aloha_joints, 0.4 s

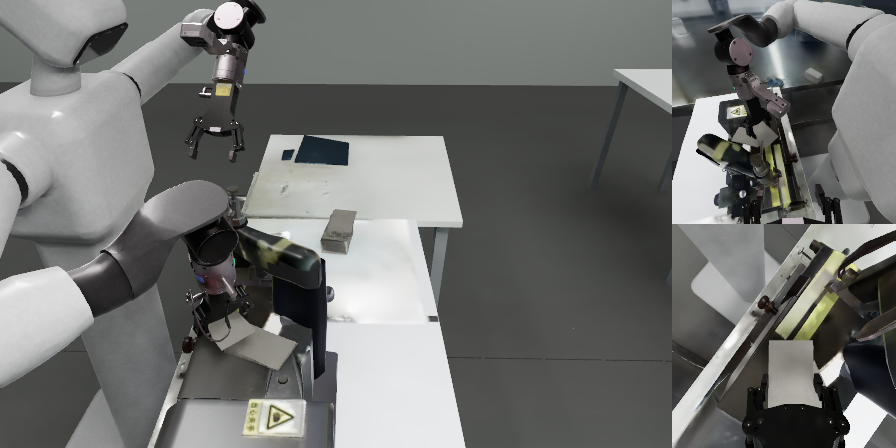R joints 70 70 -73 -124 11 10 80, 279 -167 200, -10 32 -94, 77 63 13, 61. L joints -126 73 100 -131 -77 44 -56, 224 60 401, -9 -70 -71, -99 13 0, 70. Camera 506 -770 790, -6 84 -54, 100 7 0
[-2.198, 1.277, 1.747, -2.283, -1.349, 0.759, -0.972, 0.99, 1.220, 1.226, -1.281, -2.159, 0.198, 0.179, 1.389, 0.87]

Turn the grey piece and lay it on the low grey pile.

[-2.198, 1.277, 1.747, -2.283, -1.349, 0.759, -0.972, 1.00, 1.673, 1.040, -1.794, -1.842, 0.381, -0.254, 1.390, 0.78]
